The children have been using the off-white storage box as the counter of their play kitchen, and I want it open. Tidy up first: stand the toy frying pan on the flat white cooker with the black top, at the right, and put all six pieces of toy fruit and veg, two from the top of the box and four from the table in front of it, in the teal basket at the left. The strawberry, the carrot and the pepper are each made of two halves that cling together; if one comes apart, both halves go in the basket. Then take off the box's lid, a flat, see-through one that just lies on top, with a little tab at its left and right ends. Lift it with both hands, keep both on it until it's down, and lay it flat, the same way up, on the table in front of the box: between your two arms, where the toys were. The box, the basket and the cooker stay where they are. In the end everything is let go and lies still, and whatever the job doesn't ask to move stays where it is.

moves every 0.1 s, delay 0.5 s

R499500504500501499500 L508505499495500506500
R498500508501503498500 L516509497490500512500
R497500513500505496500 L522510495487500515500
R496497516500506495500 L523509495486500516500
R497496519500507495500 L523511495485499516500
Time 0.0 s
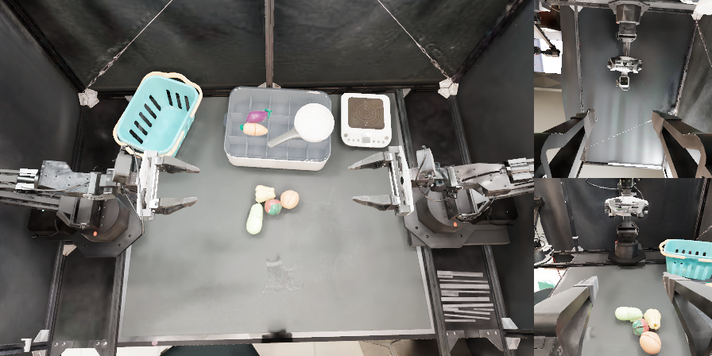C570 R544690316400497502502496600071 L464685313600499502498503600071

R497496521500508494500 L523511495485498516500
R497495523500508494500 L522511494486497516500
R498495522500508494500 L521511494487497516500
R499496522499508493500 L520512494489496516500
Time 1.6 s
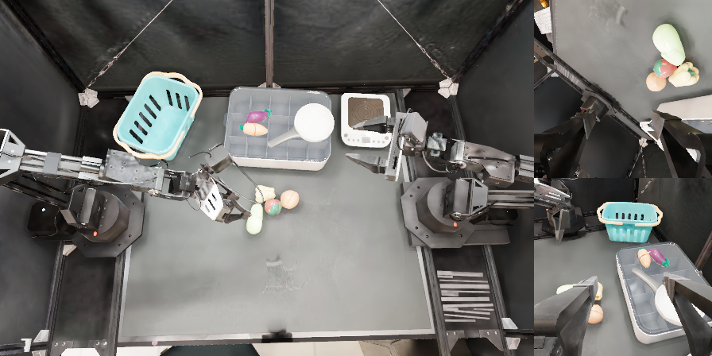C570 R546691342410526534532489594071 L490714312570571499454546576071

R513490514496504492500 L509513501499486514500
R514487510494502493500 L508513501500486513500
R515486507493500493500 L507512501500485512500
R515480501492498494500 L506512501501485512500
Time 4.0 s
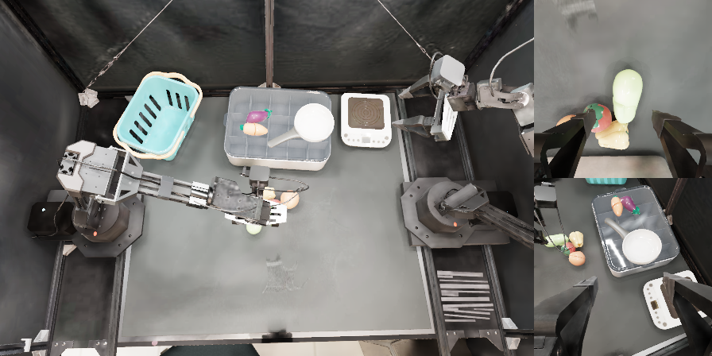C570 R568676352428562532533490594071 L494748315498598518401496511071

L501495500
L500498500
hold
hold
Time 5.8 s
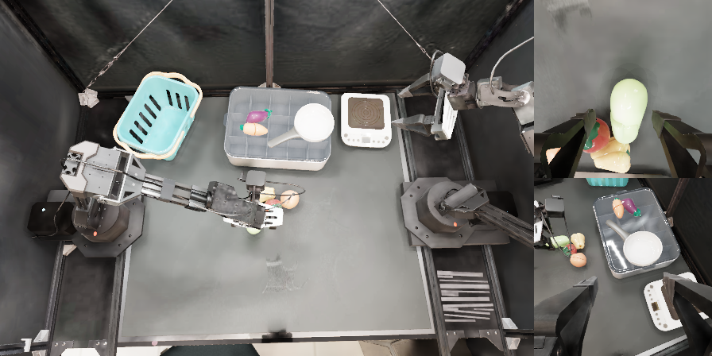C570 R568675352428562531533490594071 L494758316504598518401502512071

L492511504500500504500
L493510504500499503495
L493510505500499503495
L494508503500500503492
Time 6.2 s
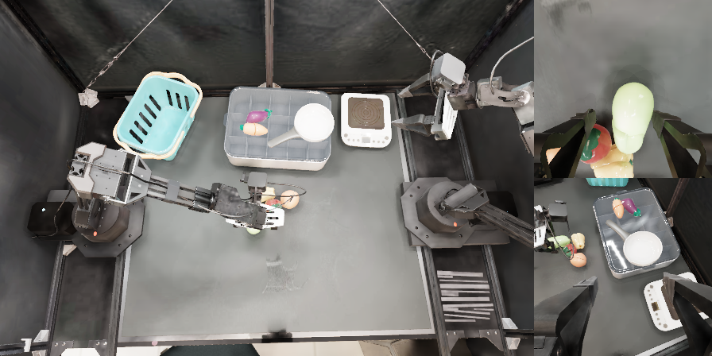C570 R568675352428562531533490594071 L495762316504598518401502512071

L496505502500500502492
L497503501500500501492
L499501500500500500492
L500500500500500500492
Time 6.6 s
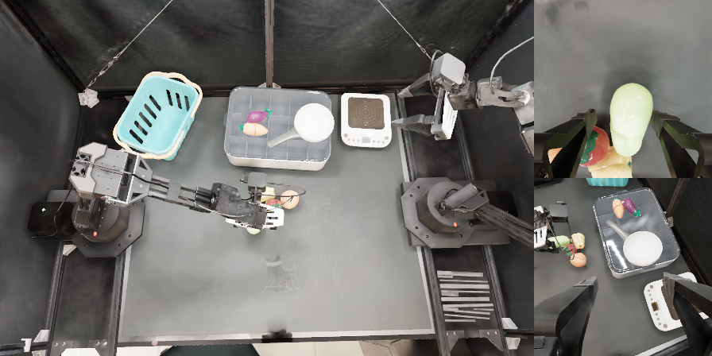C570 R568675352428562531533490594071 L494763317503598518401501511067

L500500500500500500492
L500500500500500500492
L500500500500500500492
L500500500500500500492
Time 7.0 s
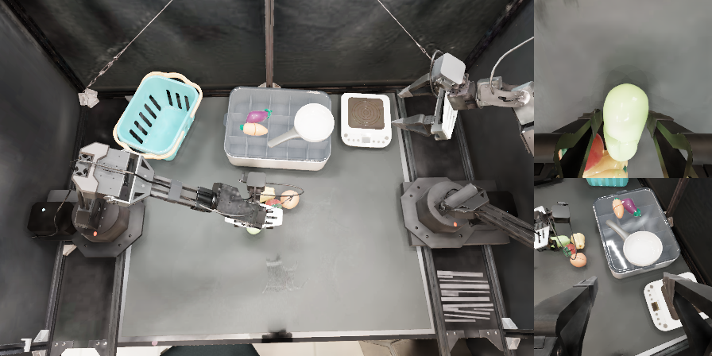C570 R568675352428562531533490594071 L493764318501598518401499511056

L500500500500500500492
L500500500500500500495
L500500500500500500495
L499490502500500500506
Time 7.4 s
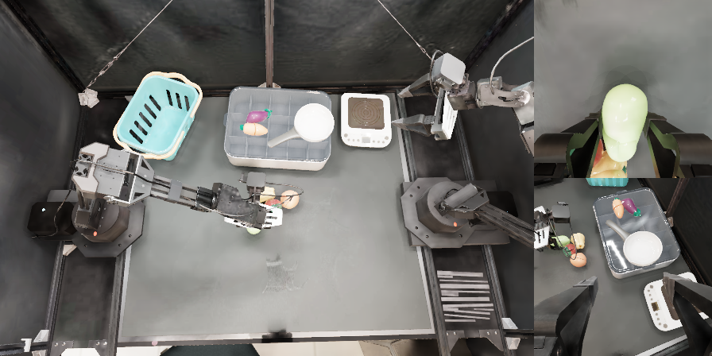C570 R568675352428562531533490594071 L493764318501598518401499511044

L498480503
L492464511499498499500
L489450518498497498500
L484443526498497498500
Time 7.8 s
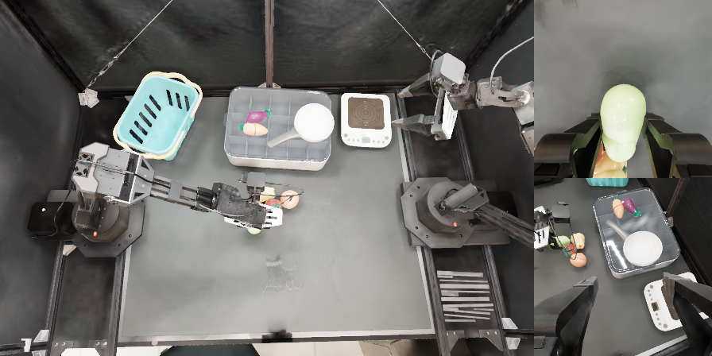C570 R568675352428562531533490594071 L493764318501598518401499511042

L480442529498496499500
L475446532498496499500
L472450535497496499500
L473462535498497499500
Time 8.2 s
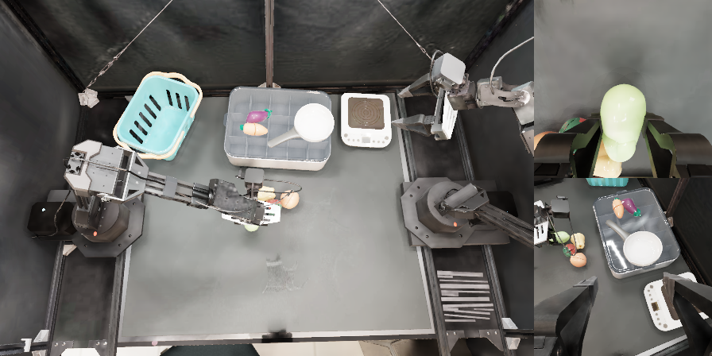C570 R568675352428562531533490594071 L490758320499598517401497510042

L475472533498497498500
L476478529498497499500
L484485519
L484488520
